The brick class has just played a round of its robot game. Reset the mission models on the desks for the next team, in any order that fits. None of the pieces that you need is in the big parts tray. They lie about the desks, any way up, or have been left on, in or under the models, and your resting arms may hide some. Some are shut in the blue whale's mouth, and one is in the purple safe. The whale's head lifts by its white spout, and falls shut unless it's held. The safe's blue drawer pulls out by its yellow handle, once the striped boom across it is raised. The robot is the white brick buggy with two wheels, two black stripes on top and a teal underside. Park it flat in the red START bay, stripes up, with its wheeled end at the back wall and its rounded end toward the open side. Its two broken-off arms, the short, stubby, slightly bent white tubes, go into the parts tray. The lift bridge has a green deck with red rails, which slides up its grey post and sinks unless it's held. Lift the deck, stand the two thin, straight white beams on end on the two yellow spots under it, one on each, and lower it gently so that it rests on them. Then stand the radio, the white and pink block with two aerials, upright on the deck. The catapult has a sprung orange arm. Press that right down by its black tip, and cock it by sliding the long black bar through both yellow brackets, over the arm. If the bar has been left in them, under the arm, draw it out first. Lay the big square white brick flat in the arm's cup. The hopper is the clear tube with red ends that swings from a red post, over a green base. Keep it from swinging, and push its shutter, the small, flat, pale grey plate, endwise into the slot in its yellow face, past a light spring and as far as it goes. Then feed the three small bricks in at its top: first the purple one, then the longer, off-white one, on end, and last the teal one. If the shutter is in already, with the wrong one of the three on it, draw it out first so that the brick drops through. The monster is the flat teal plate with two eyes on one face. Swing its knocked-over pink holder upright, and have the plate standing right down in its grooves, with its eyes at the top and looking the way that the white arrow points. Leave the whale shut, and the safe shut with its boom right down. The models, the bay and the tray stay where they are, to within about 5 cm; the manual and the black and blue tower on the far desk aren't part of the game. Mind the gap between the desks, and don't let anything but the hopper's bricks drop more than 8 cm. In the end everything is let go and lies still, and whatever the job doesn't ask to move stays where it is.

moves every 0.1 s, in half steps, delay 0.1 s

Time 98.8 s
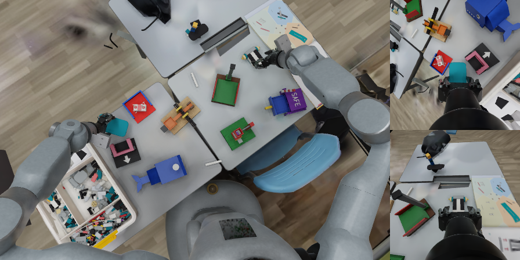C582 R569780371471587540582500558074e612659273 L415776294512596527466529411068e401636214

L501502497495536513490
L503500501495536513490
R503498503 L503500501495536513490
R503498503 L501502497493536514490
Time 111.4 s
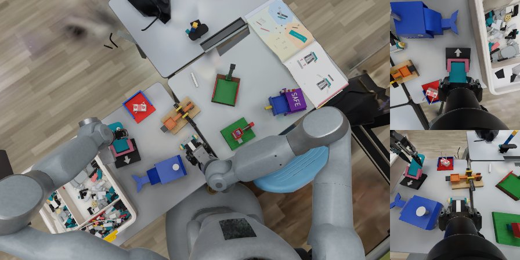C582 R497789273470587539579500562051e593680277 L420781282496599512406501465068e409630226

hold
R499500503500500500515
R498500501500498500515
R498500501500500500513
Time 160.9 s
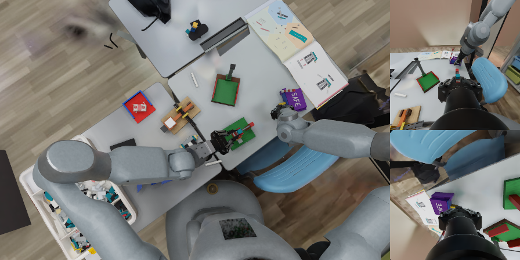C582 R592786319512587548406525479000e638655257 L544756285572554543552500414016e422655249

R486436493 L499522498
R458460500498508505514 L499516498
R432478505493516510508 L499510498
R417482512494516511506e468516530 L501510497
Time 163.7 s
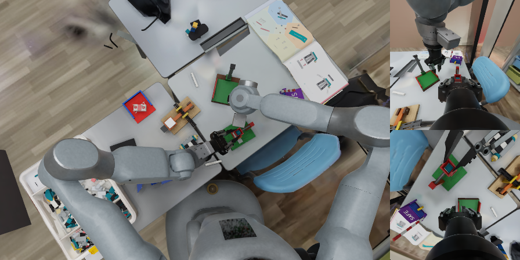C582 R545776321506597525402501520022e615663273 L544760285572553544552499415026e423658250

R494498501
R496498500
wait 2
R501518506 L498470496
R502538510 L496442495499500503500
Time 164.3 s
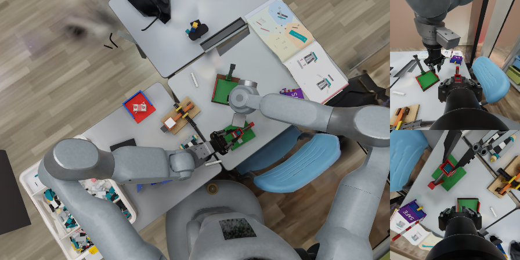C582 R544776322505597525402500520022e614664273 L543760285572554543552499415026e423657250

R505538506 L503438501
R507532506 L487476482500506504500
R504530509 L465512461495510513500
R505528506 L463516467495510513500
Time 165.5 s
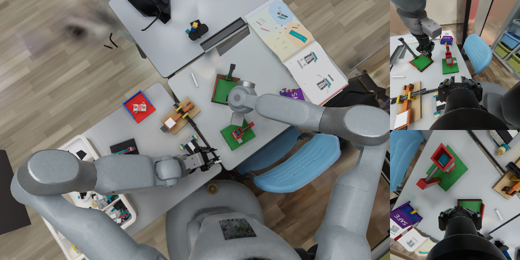C582 R544785324506597525402500521005e612669273 L523770264559577524536501407026e417645243

L467530467495510513500
R500476500 L464532466495510513500
R500450500 L463532468496512515500e503502503
R500438500e519482493 L466532469496510515500
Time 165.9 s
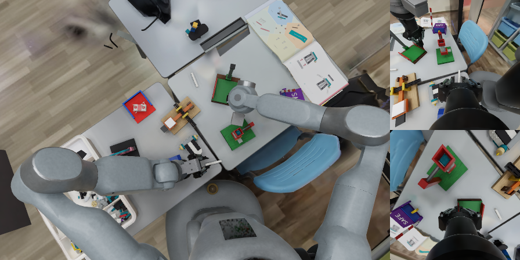C582 R544784324505597525402500521005e612668273 L516777257553583517530500405026e419644244

R500434500e521482493 L485514487501504506500
R500434500
R500442500 L505494506
R500452500 L505494506
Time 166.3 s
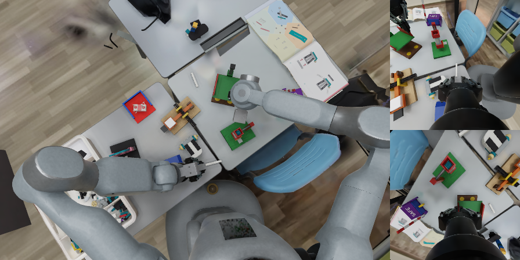C582 R544771324505597525402500521005e616663272 L511782252547587513526500403026e419645245

R500458500 L505494506
R500464500 L505494506
R500470500 L506494508
R500474500 L505494506
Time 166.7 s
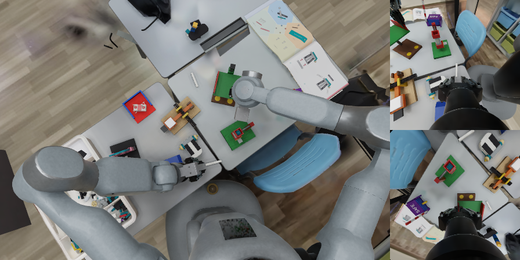C582 R544762324505597525402500521005e617659271 L511781252548587513526500403026e419645245

R500478500 L503496505
R500482500e496474500 L503496505
R500486500e494472501 L503496505
R501488502 L503496505
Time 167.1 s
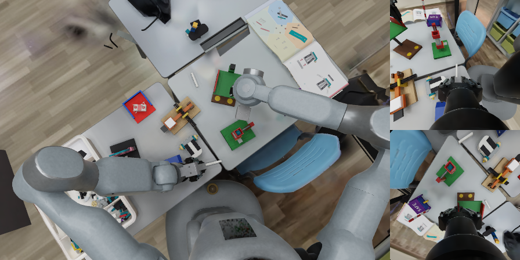C582 R544759324505597525402500521005e617656271 L511781252548587513526500403026e419645245

R500488500 L503496505
R500486500 L503496505
R500488500 L502498504
R500492500e496484500
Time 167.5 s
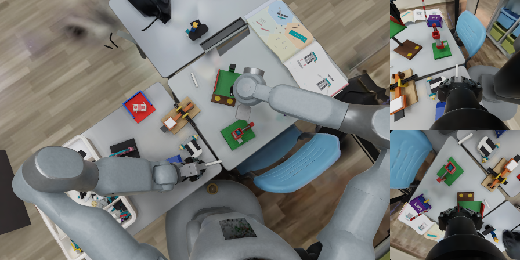C582 R544757324505597525402500521005e617654271 L512781253548587513526500403026e419645245

R500496500e496484500
R501498502
hold
hold
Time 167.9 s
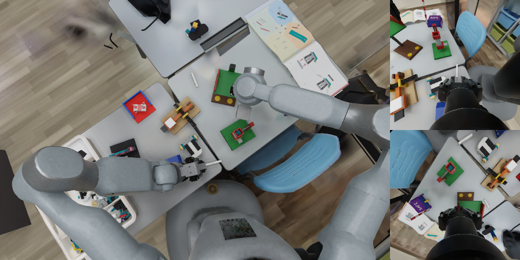C582 R544757324505597525402500521005e617652271 L512781253548587513526500403026e419646245

hold
L510522507
L520544511500502500500
L521548508
L520542511
L511524506
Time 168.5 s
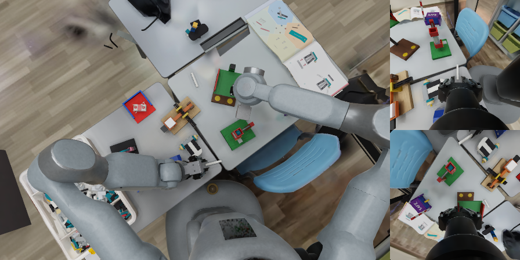C582 R544756324505597525402500521005e617652271 L516788255548587513525501403026e423651249

L503508501
L498500501500500500474
L499500498500500500474
L499502498500500500484
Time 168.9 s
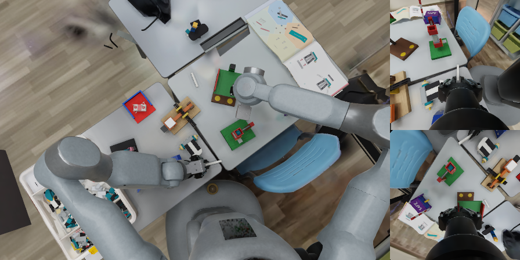C582 R544756324505597525402500521005e617652271 L516790255548587513525501403012e424654251

L499502498498500501493
L499502498498500501493
L499500498500500500493
hold
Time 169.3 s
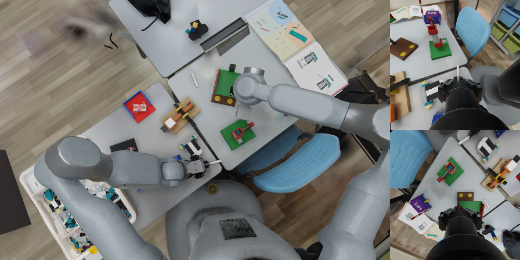C582 R544756324505597525402500521005e617652271 L517790255548587513525501403007e424652251

hold
L499462503503508501493
L498424510508514503493
L501432522515522504493e490440478
L502458519518530505493e501460488
L499468527520532504493
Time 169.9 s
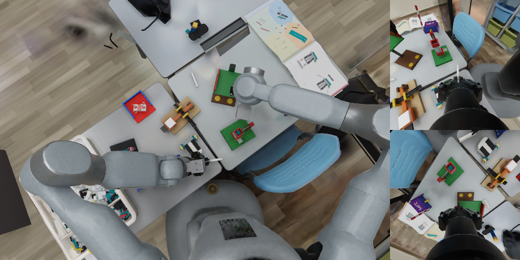C582 R545756324505597525402500521005e617652271 L516779259548587514512509401007e424643248

L497468528520532506493
L495472528521530508493
L500472529520532506493
L499480527519532509493
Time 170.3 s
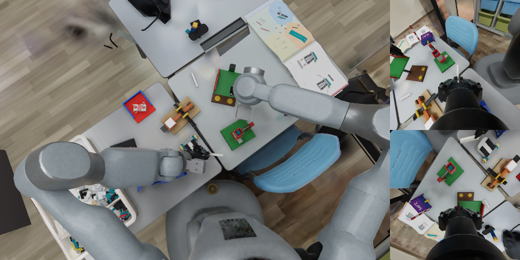C582 R545756324505597525402500521005e617652271 L516773264548586516491523403007e426635247

L495486533522530510493
L496492530522530510493
L495498528520528511493
L496500530522528510493e521490508
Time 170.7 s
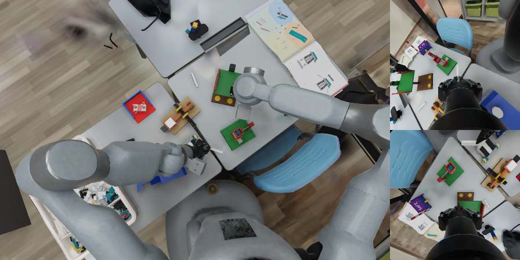C582 R545756324505597525402500521005e617652271 L516769271547586519465538414007e432628248

L498500534525528511493e519492509
L495502533523528511493
L497500532523528511493
L496500535526526512493
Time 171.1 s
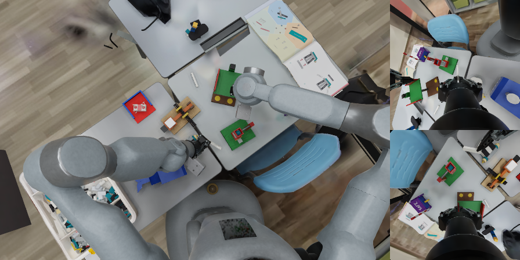C582 R545756324505597525402500521005e617652271 L516769277545586524445548432007e437626250

L497502532526526512493
L497502532524526513493
L495500533524526513493e510504507
L496500535526526512493e501508506
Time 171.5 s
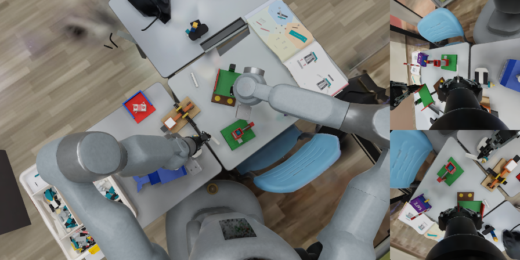C582 R545756324505597525402500521005e617652271 L516769283543585531428553454007e444624253

L497502532526524512493
L499502531526524512493
L498502529526524512493e509510509
L496502530528524513493e499516507
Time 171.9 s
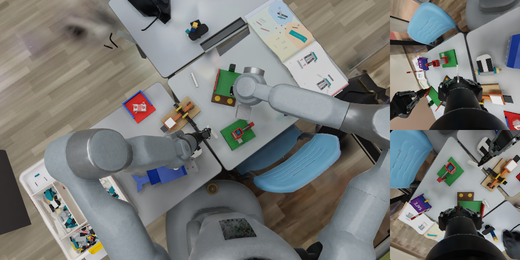C582 R545756324505597525402500521005e617652271 L516769290542582539417552480007e447625255

L498502529527522512493
L498502529526524512493
L497502532526524512493e504516509
L495502533528522513493e491526509
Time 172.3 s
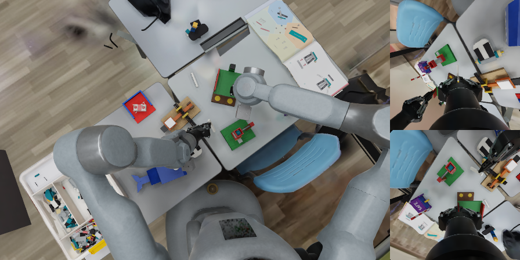C582 R545756324505597525402500521005e617652271 L516768297543577548411546506007e450627257

L495502533529520511493
L498502529527522512493
L496504530527522512493e502524510
L497502532529522511493e488530508
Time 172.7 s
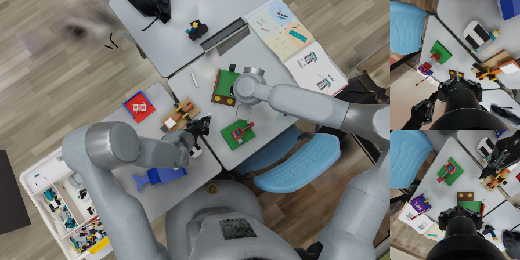C582 R545756324505597525402500521005e617652271 L516768303546569556411534530007e452630259

L494502534528520509493
L498502534528522509493
L497504532529522511493e457544498
L496504539529520511493e445550495
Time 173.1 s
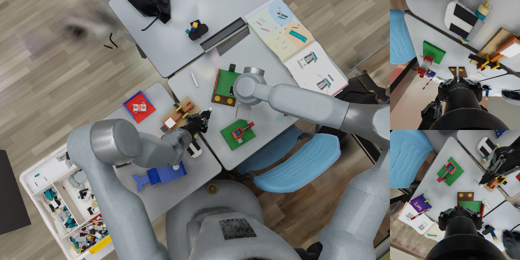C582 R545756324505597525402500521005e617652271 L517768309552560561417519552007e451637261

L501500546528520509493
L513502553525516506493
L519508551518510505493e486542502
L524506542512508503493e479540498
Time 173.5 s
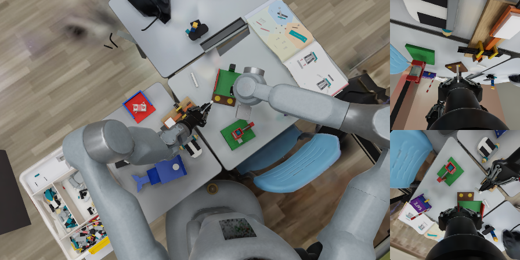C582 R545756324505597525402500521005e617652271 L518769318557552564424503565007e445645261

L509500529507502501493
L508502523
L514506520e474528492
L517504518e466536489
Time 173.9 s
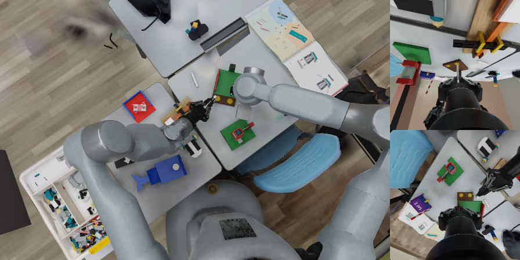C582 R545756324505597525402500521005e617652271 L522770323558550564426500567007e442650261

L509500520
L509500516
L508504512e475528489
L509504509e467534486
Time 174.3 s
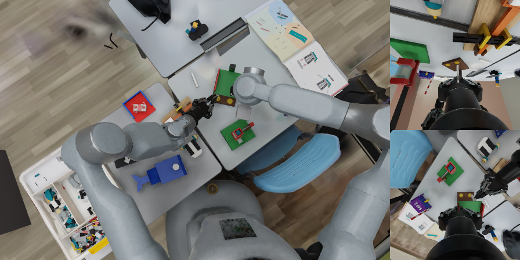C582 R545756324505597525402500521005e617652271 L524771326558550564426500567007e439655260

L504500514
L507498515
L503502507e485520491
L503502501e483518492
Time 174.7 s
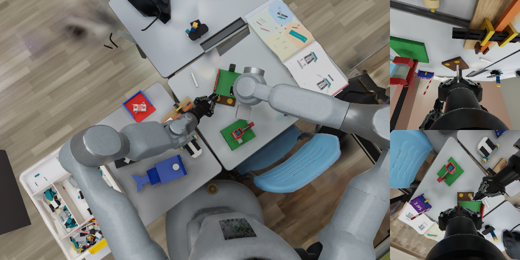C582 R545756324505597525402500521005e617652271 L526771328558550564426500567007e435659258

L497502503
hold
hold
hold
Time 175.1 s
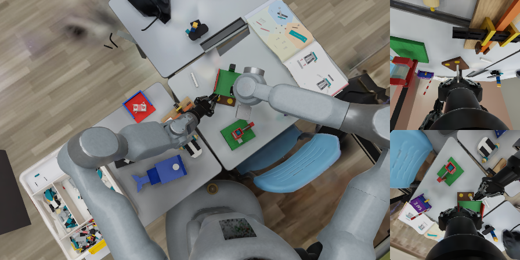C582 R545756324505597525402500521005e617652271 L526771328558550565426500567007e433661257

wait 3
L501506497
L501510497
L501512497
L497512499501502502493e484522490
L497510499e479524488
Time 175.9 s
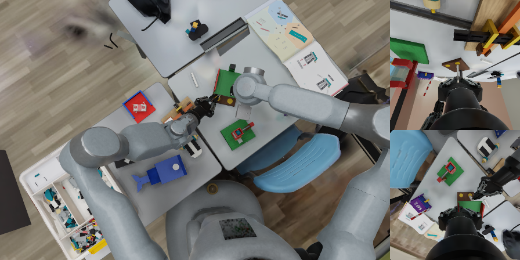C582 R545756324505597525402500521005e617652271 L526773327558550564426500567007e433662257

L495506503
L499506503
L498506501500500500520
L500502500500500500520
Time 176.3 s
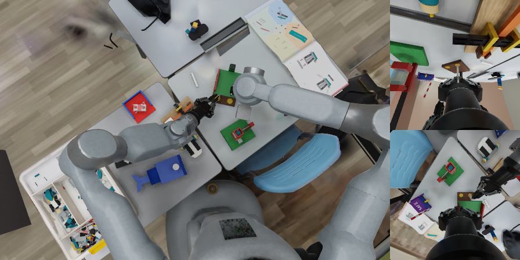C582 R545756324505597525402500521005e617652271 L526775328558550564426499568009e431666256

L499502498500500500516
L499502498500500500505
hold
hold
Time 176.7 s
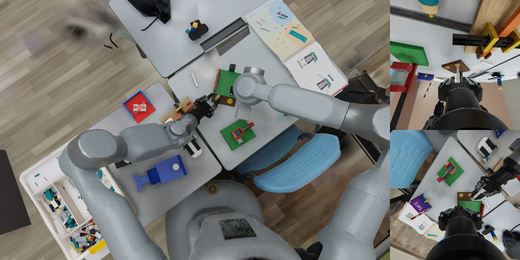C582 R545756324505597525402500521005e617652271 L526775328558550564426499568026e431666256

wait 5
L486468484
L471438471498498501500
L455446468489486501500
L446472463481478502500
L468488473487486501500
